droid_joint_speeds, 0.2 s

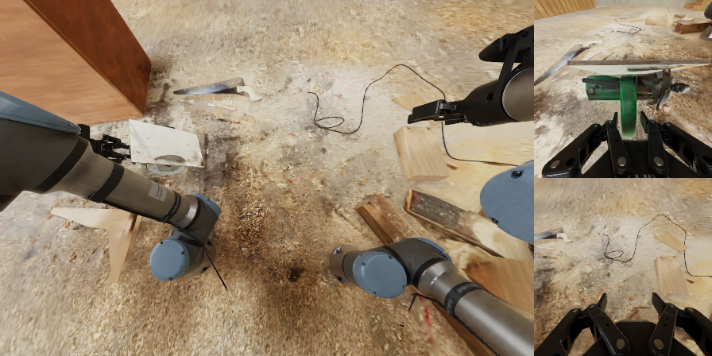R joints -73 -54 -112 -78 82 16, 373 -370 415, 46 0 -89, -1 -100 0, 87. L joints -20 -114 -96 -96 61 146, 404 644 122, 29 -65 -71, -92 -40 -1, 48. Camera 68 5 765, 35 4 -93, 6 -100 -2

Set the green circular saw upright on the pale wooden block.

[0.00, 0.00, 0.00, 0.00, 0.00, 0.00, 0.00, 0.01, -0.07, -0.03, 0.09, 0.01, 0.01, 0.46]
